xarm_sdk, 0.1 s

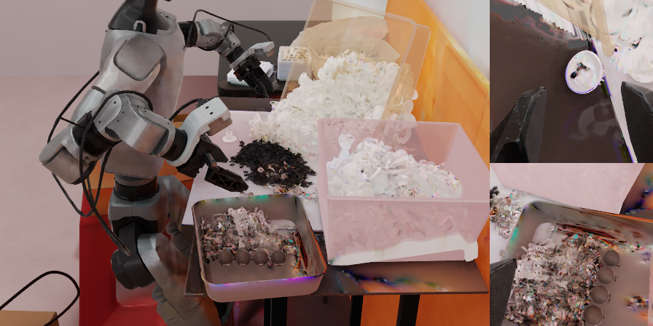R 160 -280 172, 74 33 -58, 37 -93 -6, 82. L 231 365 38, 66 -28 -70, -34 -94 6, 43. Camera 189 -1215 698, -1 88 -48, 100 1 0
right.set_servo_cartesian([160.3, -279.6, 171.9, -174.2, -54.2, 17.1])
right.set_gripper_position(850)
left.set_servo_cartesian([231.3, 364.8, 37.9, 175.1, -45.5, -16.5])
left.set_gripper_position(448)

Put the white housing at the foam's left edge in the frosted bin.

right.set_servo_cartesian([160.3, -279.5, 172.0, -174.2, -54.2, 17.2])
left.set_servo_cartesian([241.2, 357.5, 18.4, 169.1, -45.3, -7.2])
left.set_gripper_position(453)
